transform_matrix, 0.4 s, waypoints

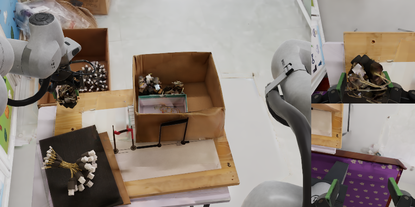R 360 -440 292, 1 3 -100, 30 -95 -2, 85. L 601 250 90, 0 0 -100, 14 -99 0, 65. Camera -183 -49 1120, 58 -1 -81, -1 -100 0
right matrix: 0.953 0.303 0.007 0.360 0.303 -0.953 0.026 -0.440 0.015 -0.023 -1.000 0.292; gripper: 0.085
left matrix: 0.990 0.141 0.001 0.601 0.141 -0.990 -0.001 0.250 0.001 0.001 -1.000 0.090; gripper: 0.065

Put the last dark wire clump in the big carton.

right matrix: 0.953 0.303 0.005 0.360 0.303 -0.953 0.026 -0.440 0.013 -0.023 -1.000 0.292
left matrix: 0.839 0.539 -0.077 0.601 0.542 -0.839 0.037 0.248 -0.045 -0.073 -0.996 0.181; gripper: 0.026
